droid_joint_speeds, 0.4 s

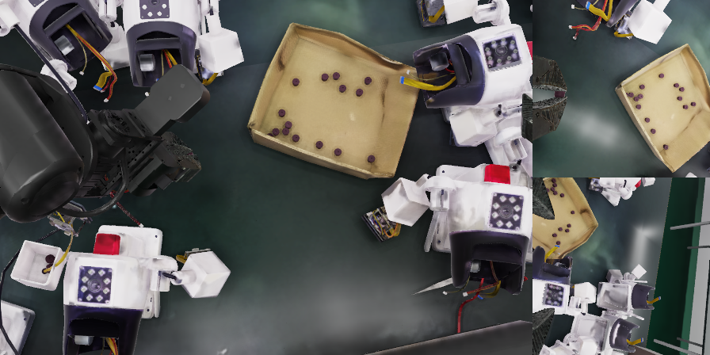R joints 19 -9 -26 -154 18 72 58, 378 -329 356, 78 22 -58, 28 -96 1, 95. L joints -59 53 -74 -117 68 66 4, 391 121 197, 19 -32 -93, -87 -49 -1, 7. Camera 169 44 996, 21 -4 -98, -16 -99 0

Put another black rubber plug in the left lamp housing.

[0.00, 0.00, 0.00, 0.00, 0.00, 0.00, 0.00, 0.00, 0.03, 0.53, 0.28, -0.39, 0.34, 0.20, 0.04, 0.96]
